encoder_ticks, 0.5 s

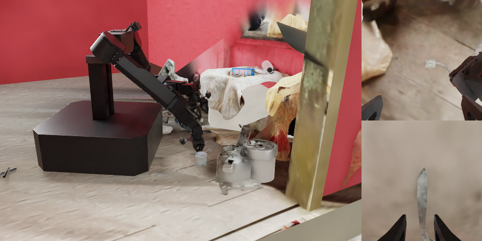R joints -47 -10 112 -27 70 20 -32, 438 46 21, 10 15 -98, -24 96 12, 30. L joints 19 -25 -35 93 31 8 -63, 455 150 223, 48 -23 -85, -42 -91 1, 83. Camera 531 -1765 877, -10 93 -34, 99 11 0
1510,1940,3328,1745,2850,2270,1685,30,2264,1760,1646,3110,2401,2139,1336,83

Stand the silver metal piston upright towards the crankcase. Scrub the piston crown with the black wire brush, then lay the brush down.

1497,1955,3329,1706,2852,2299,1690,30,2260,1749,1649,3108,2406,2136,1339,85
